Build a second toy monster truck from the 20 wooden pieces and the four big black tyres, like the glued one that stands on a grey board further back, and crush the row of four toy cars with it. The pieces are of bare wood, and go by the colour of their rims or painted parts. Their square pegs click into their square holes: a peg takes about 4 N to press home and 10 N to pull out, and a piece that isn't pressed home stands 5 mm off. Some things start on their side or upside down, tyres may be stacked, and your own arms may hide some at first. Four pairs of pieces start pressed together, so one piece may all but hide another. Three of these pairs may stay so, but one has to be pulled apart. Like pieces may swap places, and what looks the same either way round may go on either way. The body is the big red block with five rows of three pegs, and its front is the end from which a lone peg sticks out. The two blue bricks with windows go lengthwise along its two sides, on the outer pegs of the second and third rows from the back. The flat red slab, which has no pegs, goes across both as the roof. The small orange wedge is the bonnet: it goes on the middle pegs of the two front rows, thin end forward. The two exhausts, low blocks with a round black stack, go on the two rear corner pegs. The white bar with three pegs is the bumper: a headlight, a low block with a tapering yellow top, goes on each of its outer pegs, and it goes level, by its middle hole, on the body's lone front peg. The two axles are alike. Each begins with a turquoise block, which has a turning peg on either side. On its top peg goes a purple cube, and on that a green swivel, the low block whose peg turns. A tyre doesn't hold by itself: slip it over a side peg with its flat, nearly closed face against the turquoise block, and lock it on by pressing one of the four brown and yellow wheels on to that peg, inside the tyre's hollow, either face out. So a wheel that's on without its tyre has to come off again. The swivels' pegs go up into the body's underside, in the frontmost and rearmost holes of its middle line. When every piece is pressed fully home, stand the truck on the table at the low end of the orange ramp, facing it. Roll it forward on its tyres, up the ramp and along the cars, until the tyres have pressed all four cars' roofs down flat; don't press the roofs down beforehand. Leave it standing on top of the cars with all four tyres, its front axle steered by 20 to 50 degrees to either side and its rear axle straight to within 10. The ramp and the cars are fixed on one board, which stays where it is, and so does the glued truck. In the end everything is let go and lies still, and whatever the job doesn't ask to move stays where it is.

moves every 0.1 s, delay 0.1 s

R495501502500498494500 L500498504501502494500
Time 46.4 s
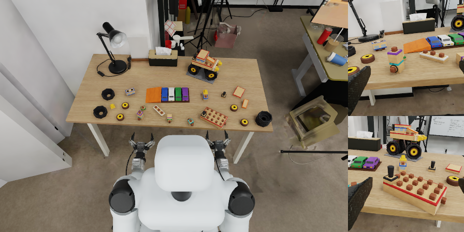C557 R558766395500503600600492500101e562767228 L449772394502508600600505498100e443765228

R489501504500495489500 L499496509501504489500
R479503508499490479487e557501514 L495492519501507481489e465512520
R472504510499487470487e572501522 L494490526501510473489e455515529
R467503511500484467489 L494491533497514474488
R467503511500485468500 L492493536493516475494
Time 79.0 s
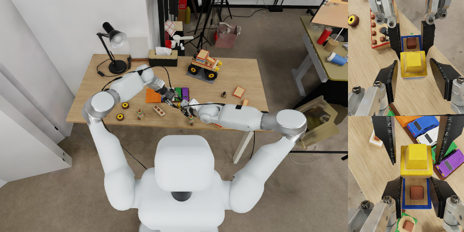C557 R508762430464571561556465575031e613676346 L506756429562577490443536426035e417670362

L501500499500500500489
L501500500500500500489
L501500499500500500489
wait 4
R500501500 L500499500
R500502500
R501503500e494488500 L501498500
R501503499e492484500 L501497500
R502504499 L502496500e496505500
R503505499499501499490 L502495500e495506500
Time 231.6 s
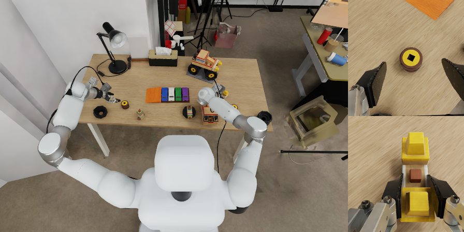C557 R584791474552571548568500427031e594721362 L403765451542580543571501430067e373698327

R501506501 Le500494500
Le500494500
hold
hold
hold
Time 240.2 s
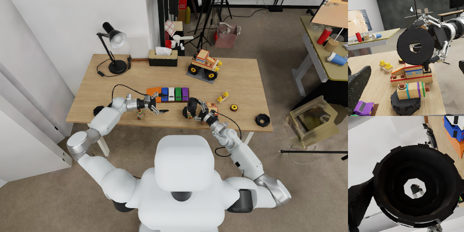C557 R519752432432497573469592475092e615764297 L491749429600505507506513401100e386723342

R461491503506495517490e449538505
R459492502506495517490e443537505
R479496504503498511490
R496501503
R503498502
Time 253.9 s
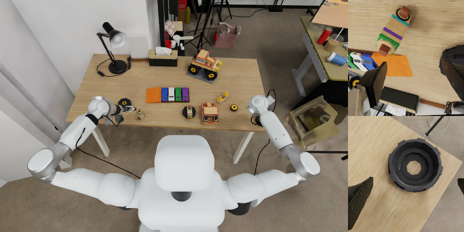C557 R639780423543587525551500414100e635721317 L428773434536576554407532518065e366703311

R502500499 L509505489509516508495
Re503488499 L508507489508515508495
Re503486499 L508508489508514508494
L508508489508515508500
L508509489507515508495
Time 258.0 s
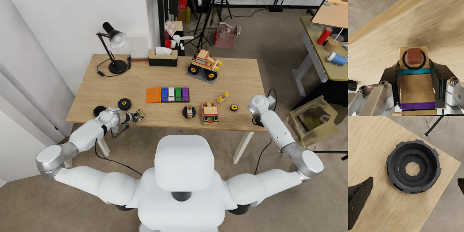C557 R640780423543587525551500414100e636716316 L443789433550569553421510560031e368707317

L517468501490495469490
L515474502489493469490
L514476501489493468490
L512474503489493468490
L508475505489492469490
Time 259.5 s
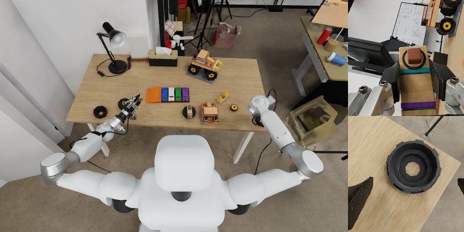C557 R640780423543587525551500414100e636716316 L443750444557484580531595496031e368717312

L481495510485484474490
L481499509484484474490
L481502506483484475490e499504492
L481506505483483476490e499505493
L483508502483484477490
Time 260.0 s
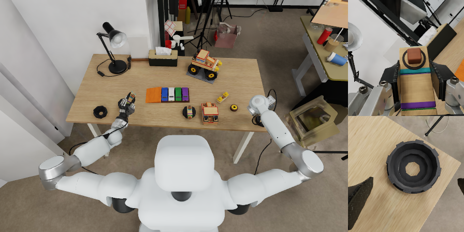C557 R640780423543587525551500414100e636716316 L429753450521494598573567489031e367717309

L485510501483485479490
L487509499484486482490
L490507498485487483490
L493506496486489485490
L495506496487490486490
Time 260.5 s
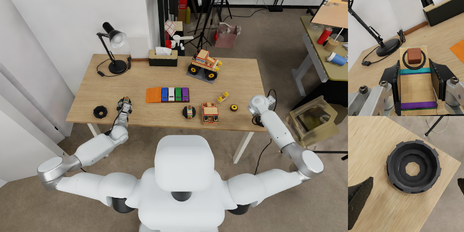C557 R640780423543587525551500414100e636716316 L418763449495525597594535496031e367718309

L496506495488490488490
L497506495489491489490
L499506494489492489490
L498507493488492489490
L498506494489492489490
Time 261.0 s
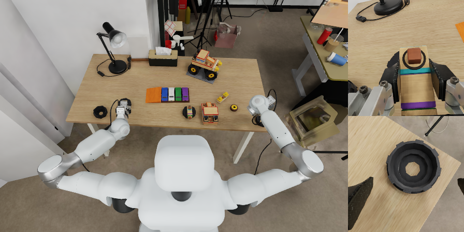C557 R640780423543587525551500414100e636716316 L414772444486551585599515508031e368718311

L497506495489491490490e504508507
L495508494488491490490e504508508
L496509494488491489490
L496503499494495494490
L499494505
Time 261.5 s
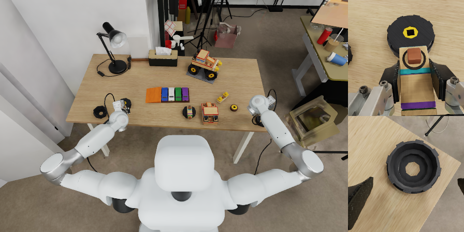C557 R640780423543587525551500414100e636716316 L412779439485571568598501521031e369720314

L502495503
L502496502
L501496502
L502496502
L502496502
L501497501
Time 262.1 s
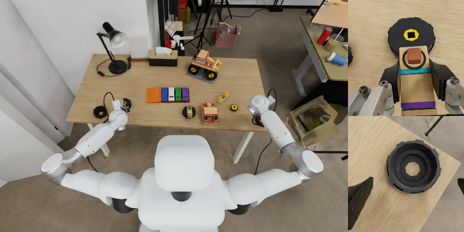C557 R640780423543587525551500414100e636716316 L412778440485571569598500522031e369720314

hold
hold
hold
L499500504500499500490
L499501509
L496503519500497500490
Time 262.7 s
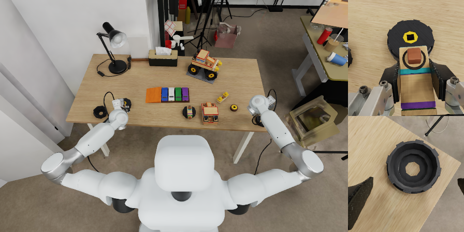C557 R640780423543587525551500414100e636716316 L412778441485571569598500522031e370721316

L492504526500496501490
L491504529499495501490
L490505529499495500490
L492507525500496500490
L492508521500496500490
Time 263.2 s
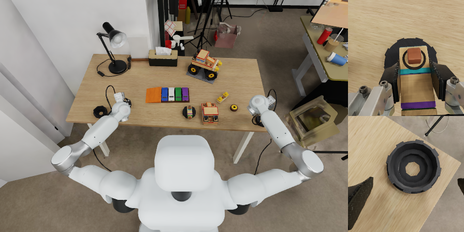C557 R640780423543587525551500414100e636716316 L410779454480571568596500528031e375725325

L496507511
L498504503e501496504
L498503499e499495501
L498503499
L499503499
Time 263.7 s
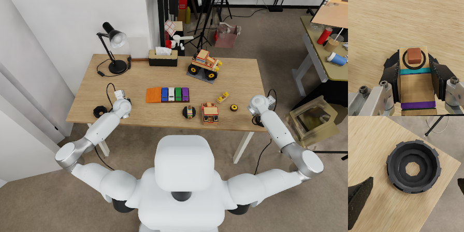C557 R640780423543587525551500414100e636716316 L409780458479571567595499531031e378725329

L499503499
L499503499
L500502499
hold
hold
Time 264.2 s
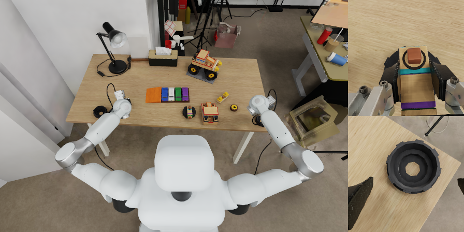C557 R640780423543587525551500414100e636716316 L409781458479571567595500531031e378725329

L499502500
L499504501499501501490
L499505501
L500504501
L501504500
L500505500
L500506500e499494502
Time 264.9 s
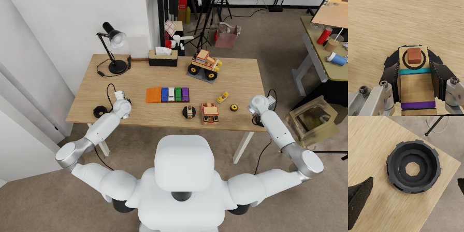C557 R640780423543587525551500414100e636716316 L408783458478571567595501530031e378725330

L500507500e499494502
L500506499
L500507498
L500509497
L501510496498500500490
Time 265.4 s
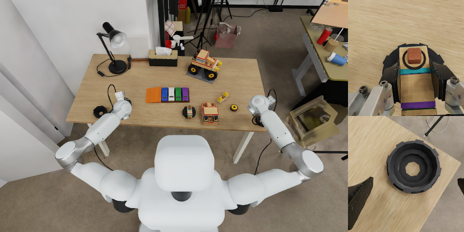C557 R640780423543587525551500414100e636716316 L408784459478571567595500530031e378724330

L501511496
L501512495
L501512495497500500490
L501514494497500500490e500497501
L501516493496500500490e499496501
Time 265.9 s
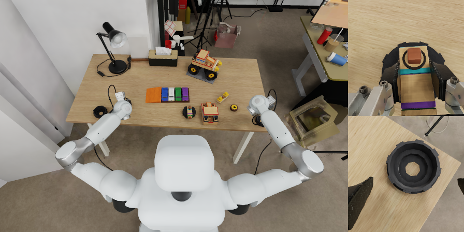C557 R640780423543587525551500414100e636716316 L408785459478571567595500531031e378724330

L500500500500500500490
hold
L500502499
L501502499
L501502499
L501498499
L501493499
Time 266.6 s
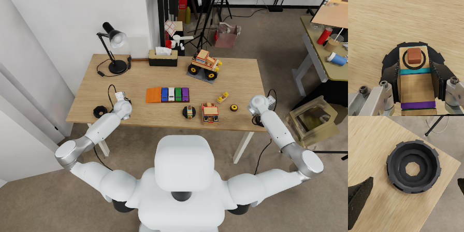C557 R640780423543587525551500414100e636716316 L408785459478571567595500531031e378723331

L507482499
L513472500500502500490
L538477500501505500490
L557488499502506500490
L571498495501508499490
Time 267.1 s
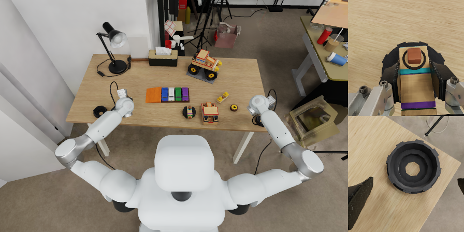C557 R640780423543587525551500414100e636716316 L416778458479572567596501528031e379722333

L568501493500508499490
L566502493500508499490
L566502493500508500490
L566501493500507500490
L566500494500507500490
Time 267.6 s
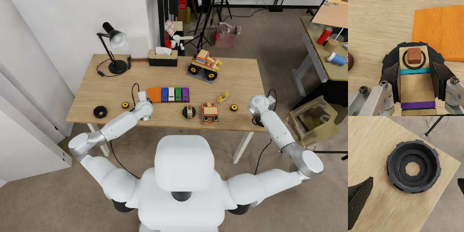C557 R640780423543587525551500414100e636716316 L450780455488572568599501516031e389727344

L564499495501508500490
L561499495501507500490e529513519
L558500494500506500490e530512518
L558501494500506499490
L539509498501504499490
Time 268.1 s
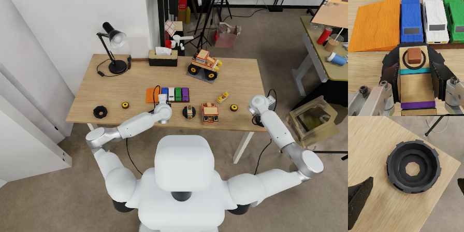C557 R640780423543587525551500414100e636716316 L481780451497572569600501504031e403732354

L523518499500503500490
L507521499
L503515499
L500507500
L500502500
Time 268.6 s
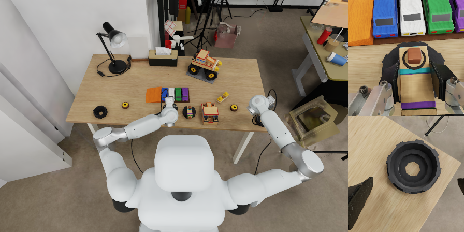C557 R640780423543587525551500414100e636716316 L490787451499572569600501500031e409735357

hold
hold
R501504501
R502508501
R504517501500499500500
R506523502
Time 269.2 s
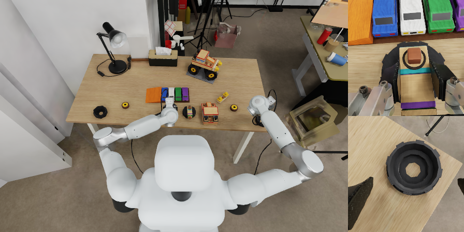C557 R640782424543587526551500414100e636716316 L490787451499572569600501500031e409736356

R508523501
R509520503e499498502
R508521505e499498504
R510521506
R508517505
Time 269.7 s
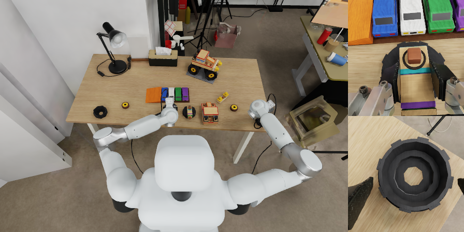C557 R645792425543587526551500414100e635717317 L490787451499572569600501500031e409736356

R506514503
R502508501500499500477
R500504500500499500477
R499501500499500500483
R500501500499500500486
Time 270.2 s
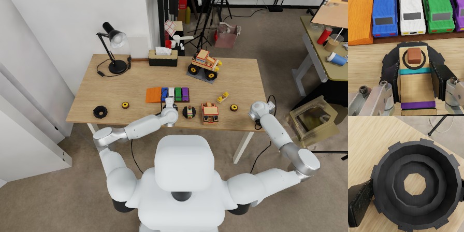C557 R647797427543586526551501414092e635718318 L490787451499572569600501500031e409736356

R499501500500500500486
R499501500500499500486
hold
hold
hold
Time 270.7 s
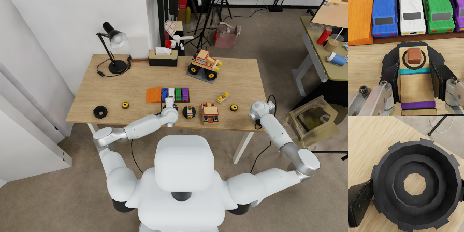C557 R647797427543586526552500414092e635718318 L490787451499572569600501500031e409736356

hold
R499495499 L500500500500500500518
R499489499 L500500500500500500517
R489474500500498500490 L500500501500500500513
R478461502501495500490
R460458504502491500490 L500495497
